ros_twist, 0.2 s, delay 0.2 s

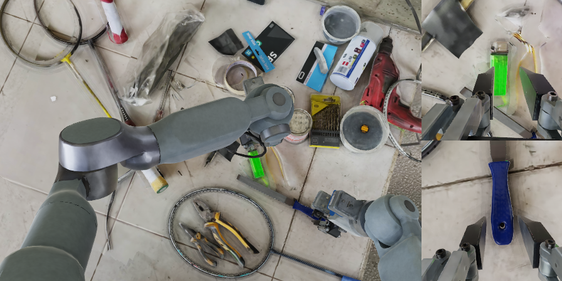R 369 -148 16, 4 34 -94, 99 -11 0, 34. L 468 41 64, 0 0 -100, 59 -81 0, 25. Camera 110 28 1452, 23 8 -97, 34 -94 0

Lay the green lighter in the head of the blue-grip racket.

right_twist: {linear: {x: -0.004, y: -0.034, z: 0.093}, angular: {x: 0.00, y: 0.00, z: 0.00}}
right_gripper: {position: 0.040}
left_twist: {linear: {x: -0.018, y: -0.009, z: -0.082}, angular: {x: -0.01, y: -0.01, z: 0.00}}
left_gripper: {position: 0.040}
